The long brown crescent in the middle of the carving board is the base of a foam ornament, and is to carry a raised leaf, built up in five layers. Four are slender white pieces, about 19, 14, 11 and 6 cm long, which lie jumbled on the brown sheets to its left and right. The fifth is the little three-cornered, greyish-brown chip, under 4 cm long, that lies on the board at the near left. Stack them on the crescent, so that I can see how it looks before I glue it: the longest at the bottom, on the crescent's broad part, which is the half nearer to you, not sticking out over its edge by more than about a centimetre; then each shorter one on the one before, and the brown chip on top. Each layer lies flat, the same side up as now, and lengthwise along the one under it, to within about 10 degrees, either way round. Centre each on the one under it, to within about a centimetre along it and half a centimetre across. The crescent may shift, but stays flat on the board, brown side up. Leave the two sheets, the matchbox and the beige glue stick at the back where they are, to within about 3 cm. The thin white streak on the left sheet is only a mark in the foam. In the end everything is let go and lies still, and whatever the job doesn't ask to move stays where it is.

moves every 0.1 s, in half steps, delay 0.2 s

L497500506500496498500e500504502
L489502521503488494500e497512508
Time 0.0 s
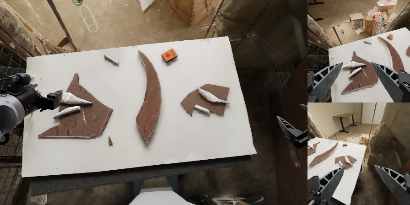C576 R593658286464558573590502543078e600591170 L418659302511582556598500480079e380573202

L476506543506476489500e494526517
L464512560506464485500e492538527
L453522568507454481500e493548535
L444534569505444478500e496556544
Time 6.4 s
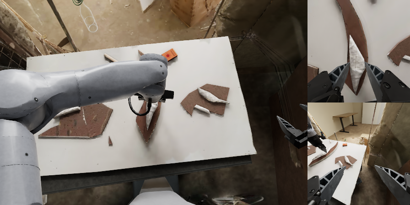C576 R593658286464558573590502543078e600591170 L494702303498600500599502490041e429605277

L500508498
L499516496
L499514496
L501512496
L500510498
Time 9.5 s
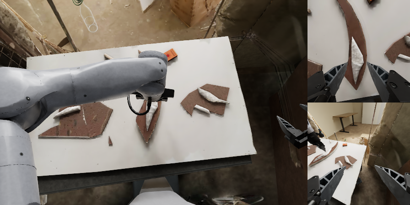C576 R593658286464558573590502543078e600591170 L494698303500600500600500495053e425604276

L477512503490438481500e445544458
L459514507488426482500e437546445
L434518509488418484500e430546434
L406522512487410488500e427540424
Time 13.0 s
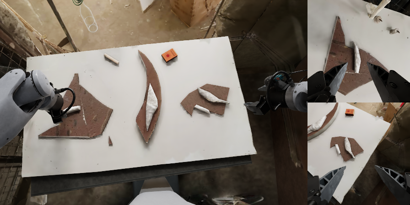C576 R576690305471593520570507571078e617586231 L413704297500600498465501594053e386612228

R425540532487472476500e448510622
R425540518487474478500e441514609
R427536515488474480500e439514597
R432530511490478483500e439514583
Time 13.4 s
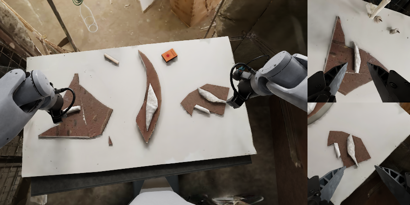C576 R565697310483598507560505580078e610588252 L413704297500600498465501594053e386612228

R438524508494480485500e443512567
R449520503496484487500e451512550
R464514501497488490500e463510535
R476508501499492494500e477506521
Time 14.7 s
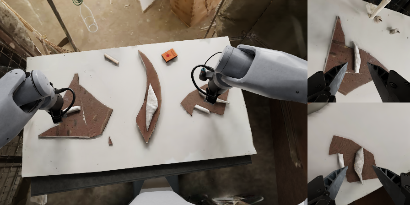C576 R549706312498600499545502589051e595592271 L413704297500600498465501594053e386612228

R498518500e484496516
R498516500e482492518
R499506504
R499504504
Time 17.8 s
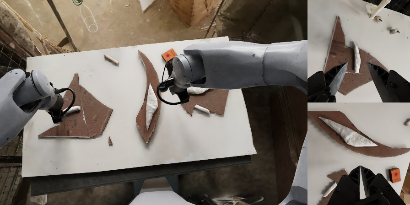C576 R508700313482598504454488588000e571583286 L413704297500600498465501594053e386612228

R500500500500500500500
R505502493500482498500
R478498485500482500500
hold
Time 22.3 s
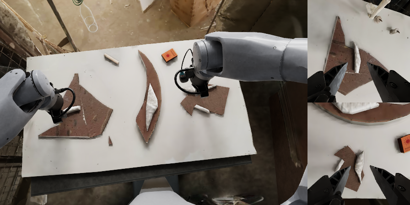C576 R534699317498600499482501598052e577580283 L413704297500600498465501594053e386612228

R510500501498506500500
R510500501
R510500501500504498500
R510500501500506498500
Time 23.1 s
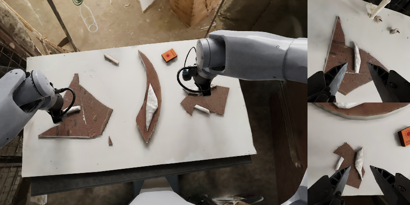C576 R536699318500600498488502599052e578581283 L413704297500600498465501594053e386612228

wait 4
R500512500
R500524498
R500530498498498500500
R498522498
R500524500500498500495
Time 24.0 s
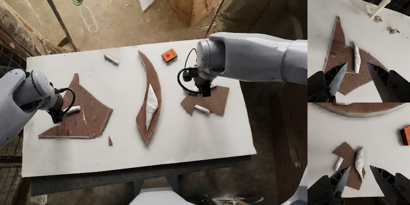C576 R537702318500600498488502599052e578582283 L413704297500600498465501594053e386612228

R500526500500498500495
R500520498
R500520500
R500522500
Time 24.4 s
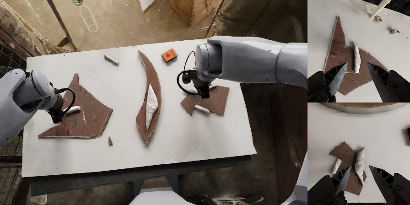C576 R537707317500600497488503599048e576586283 L413704297500600498465501594053e386612228

R500516500
R498510500
R498508502
R498506502500498500460
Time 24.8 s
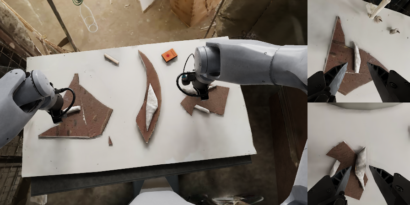C576 R537710317500600497488503599048e576588284 L413704297500600498465501594053e386612228

R500502502502498500460
R500500502502498500466
R500500498500500500473
R500500500500500500473
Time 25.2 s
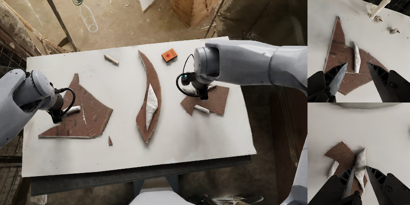C576 R537711317499600498487502599029e575588284 L413704297500600498465501594053e386612228

R500500500500500500473
R500488500
R500476500
R502468502
R502468502
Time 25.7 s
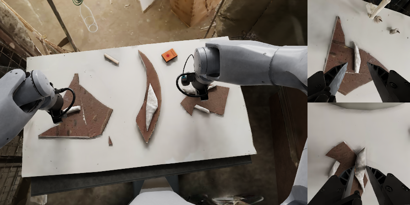C576 R537709317499600498487502599029e576587284 L413704297500600498465501594053e386612228

R502468502
R502470502
R502482502
R502494500
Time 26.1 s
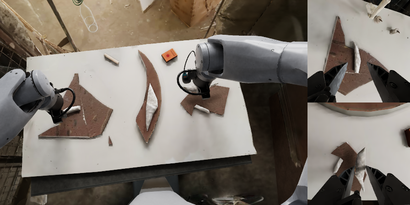C576 R537703317499600498487502599029e578583283 L413704297500600498465501594053e386612228

hold
hold
hold
hold
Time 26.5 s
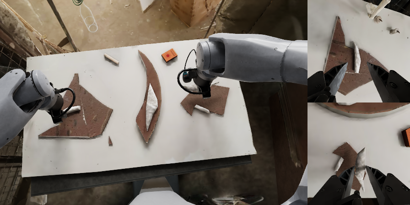C576 R537702317499600498487502599029e578582283 L413704297500600498465501594053e386612228

R488498500500492500490e492500503
R452498496502468502490e474500511
R403496485503438506490e449498521
R368494464501414506490e428498527
R356492445499398504490e412500527
R358492429500390502490e406500524
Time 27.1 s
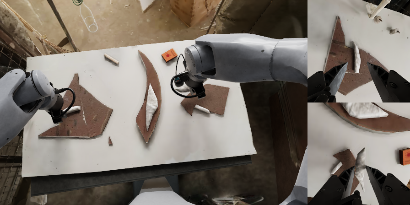C576 R522701315498600499451500587029e570582286 L413704297500600498465501594053e386612228

R375494421500392498490e405500518
R397494424499404494490e412502511
R423496439501422494490e429502505
R451498459501452496490e453502502
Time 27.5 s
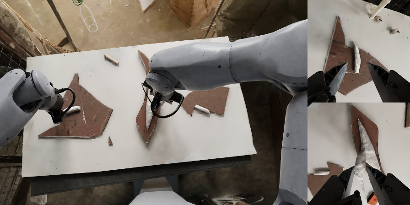C576 R499699302500600498405501531029e555581289 L413704297500600498465501594053e386612228

R481500479500480498490e480500501
R493500493
hold
hold
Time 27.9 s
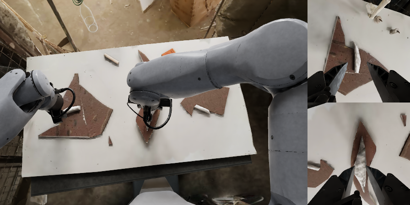C576 R493699297502600499401502510029e547582290 L413704297500600498465501594053e386612228

hold
R498502500
R498506500
R498508500
R498510498
R498510498
R500508500
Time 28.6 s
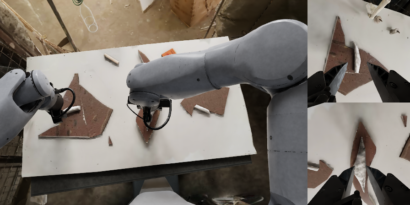C576 R493700296502600499401502510028e547582290 L413704297500600498465501594053e386612228

R500506502
R500508502
R500508500
R500506500
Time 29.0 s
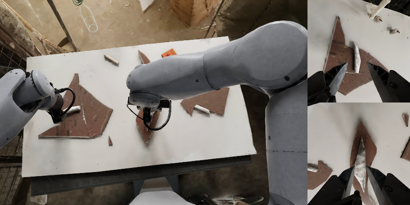C576 R493701296502600499401502510028e546583290 L413704297500600498465501594053e386612228

hold
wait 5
R500500500500500500515
R500500500500500500514
R500500500500500500512
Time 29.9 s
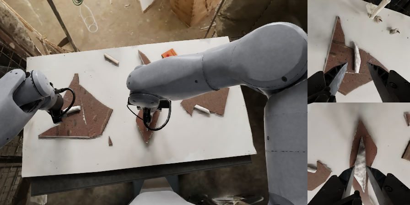C576 R493702296502600499401502510029e546584290 L413704297500600498465501594053e386612228

hold
hold
hold
hold
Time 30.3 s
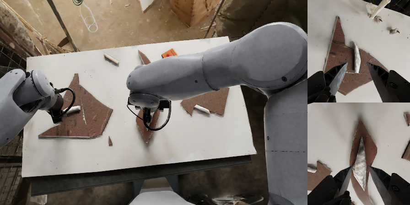C576 R493702296502600499401502510041e546583290 L413704297500600498465501594053e386612228

R500488500
R500476500
R500468500
R500468502
R500468502
R500478502
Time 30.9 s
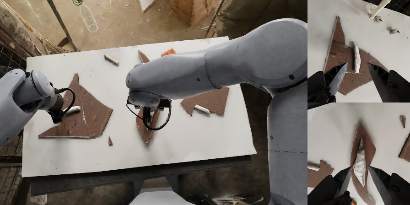C576 R493697296502600499400503509041e547581290 L413704297500600498465501594053e386612228

R502490500
hold
hold
hold
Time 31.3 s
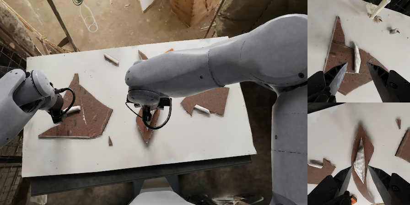C576 R493695296502600499400502510041e548579290 L413704297500600498465501594053e386612228

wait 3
R498500500498504502500e504500501
R498502498495516505500e514504500
R498504498494532513500e528506500
R502508500492546517500e543508498
R510508503489558519500e555512495
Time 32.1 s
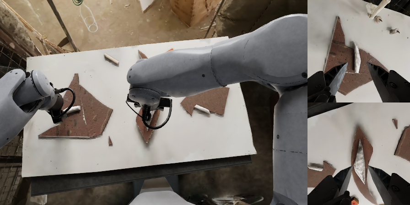C576 R492695296497600497402498521041e552579289 L413704297500600498465501594053e386612228

R516510514489570519500e566516493
R529510524492580517500e572516487
R546512532492586513500e577516482
R568516533493586507500e582516477
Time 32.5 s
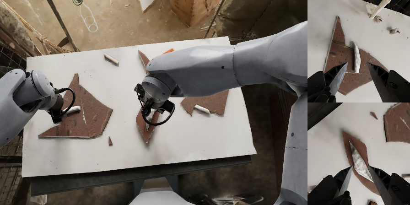C576 R494696299481598496425488565041e563582288 L413704297500600498465501594053e386612228

R591520532492586501500e583518471
R608524522491586495500e579516466
R619526512491582489500e575516464
R624526494490572485500e570514461
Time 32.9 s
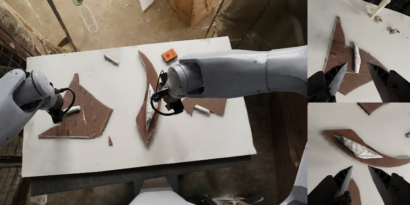C576 R510699305479598504478492597041e577585283 L413704297500600498465501594053e386612228

R620524480488562484500e562512460
R607520472486552484500e551510462
R589516467488542486500e540508469
R564510470491530489500e531506476
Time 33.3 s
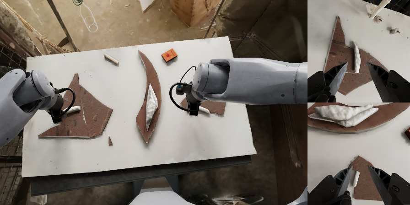C576 R533704303493600502523500597041e589587276 L413704297500600498465501594053e386612228

R541506479493518493500e518504484
R515504490496506497500e507502493
R504502499
hold
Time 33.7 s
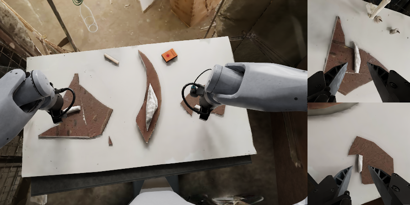C576 R542705299498600498537502593041e594588272 L413704297500600498465501594053e386612228

hold
hold
L498508500500500500485
L498518500500500498485
L500522500500500498491
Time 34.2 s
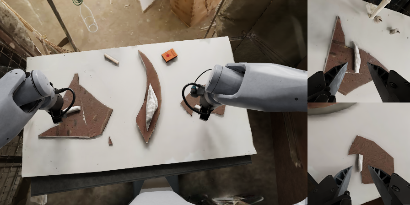C576 R542705298498600498537502593041e594588272 L413704297500600499465501594048e387613228

L500522498e511530489
L500518498e514534488
L505520495
L503512496
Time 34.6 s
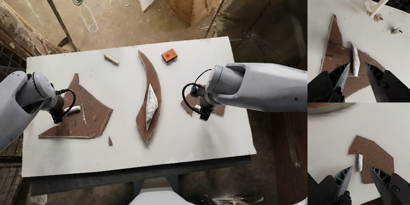C576 R542705298498600498537502593041e594588272 L413707297500600499466501594039e388615228

L500508500
L500508502e511522493
L500508500500500500461e511520491
L506506497500500498461
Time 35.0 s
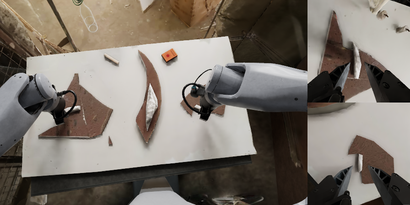C576 R542705298498600498537502593041e594588272 L413710297500600499465501594039e389618227

L502502498500500500474
L500500500500500500480
L500500500500500500480
L500500500500500500480
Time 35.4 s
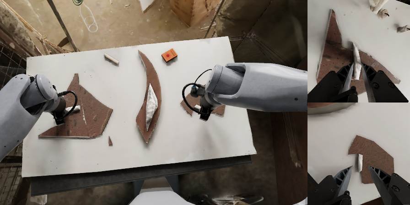C576 R542705298498600498537502593041e594588272 L413710297500600499465501594020e390620226

L500488500
L500476500
L498468502
L497470504
L500482502
L500492502
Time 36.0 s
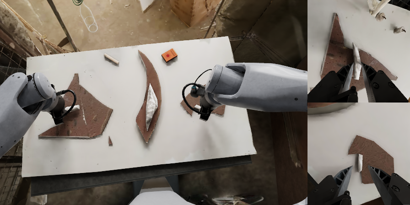C576 R542705298498600498537502593041e594588272 L413706296500600499465501594020e389618225

hold
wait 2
L510500503500504498490e501500504
L543502512503518494490e508508515
L590506524504538488490e518516533
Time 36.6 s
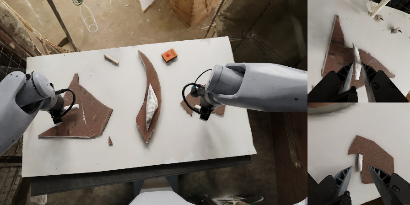C576 R542705298498600498537502593041e594588272 L414705297501600499466501594020e389618227

L639504535506556483490e529522554
L670496539509570481490e539520570
L689486535512584483490e547516585
L701476525514596486490e556506596
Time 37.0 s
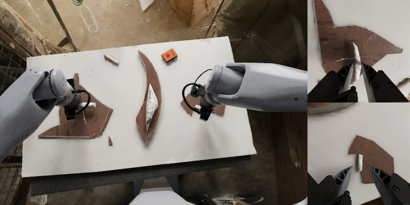C576 R542705298498600498537502593041e594588272 L433706301510600500495500600020e393620233

L694468510513604490490e563492603
L678464495515608496490e569478604
L645466487516608504490e569464600
L612470478515604512490e571452592
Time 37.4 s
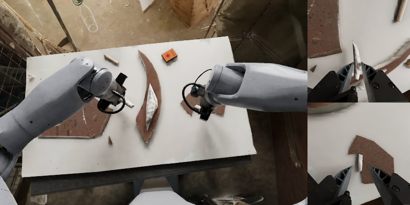C576 R542705298498600498537502593041e594588272 L476700304519598498567488573020e406619254

L575476480514596518490e566444581
L545484484513584520490e560442566
L519488492511568522490e550448551
L506492497508552519490e540458536
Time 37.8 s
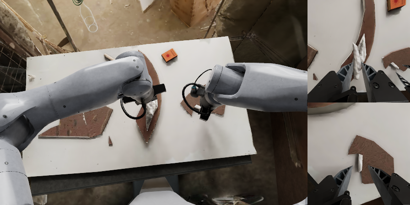C576 R542705298498600498537502593041e594588272 L493696299507600498599493513020e418611269

L502494500506532513490e525474522
L498498502503512504490e509488507
hold
hold
